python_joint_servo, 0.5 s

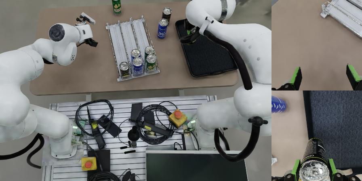R joints 8 -21 1 -133 1 112 6, 431 -334 190, 0 1 -100, 9 -100 -1, 52. L joints -20 -17 0 -157 0 171 15, 475 236 100, 46 -17 -87, -54 -83 -12, 83. Camera -203 -13 1120, 33 0 -94, -5 -100 -1
right.servo_j([0.143, -0.365, 0.023, -2.321, 0.015, 1.949, 0.104])
right.gripper.move(0.052)
left.servo_j([-0.341, -0.298, -0.008, -2.749, 0.007, 2.986, 0.267])
left.gripper.move(0.083)

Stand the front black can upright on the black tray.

right.servo_j([0.103, -0.257, -0.061, -2.297, -0.021, 2.027, -0.072])
right.gripper.move(0.013)
